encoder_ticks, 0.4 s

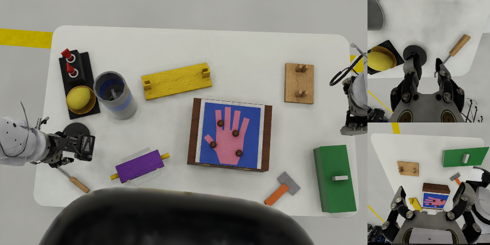R joints 29 -29 -41 -94 145 57 -51, 415 -400 242, 2 -14 -99, -99 -10 0, 123. L joints -24 -56 92 -105 37 2 9, 268 326 79, 5 -25 -97, -100 5 -7, 35. Camera 170 -9 1092, 20 2 -98, 8 -100 0
2375,1714,1587,977,3694,2695,1465,123,1773,1415,3097,856,2473,2068,2145,35

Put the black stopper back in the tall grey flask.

2375,1714,1587,977,3694,2695,1465,123,1809,1482,3076,999,2444,1960,2302,36
